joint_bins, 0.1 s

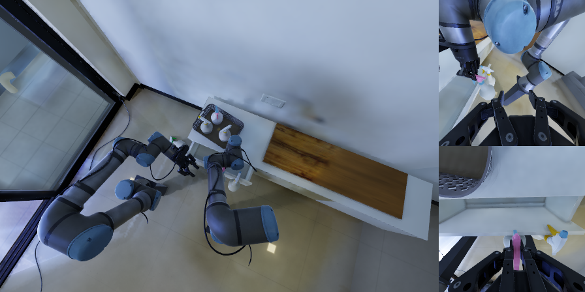R joints -61 -103 -121 -67 103 28, 375 -191 467, -37 2 -93, -4 -100 0, 15. L joints -89 -73 -133 -92 35 86, 250 -44 657, -26 -84 -48, -85 -4 53, 60. Camera 205 -219 1640, 24 10 -96, 37 -93 0

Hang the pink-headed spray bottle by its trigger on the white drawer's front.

130 131 121 139 126 131 1 128 128 128 128 128 128 174
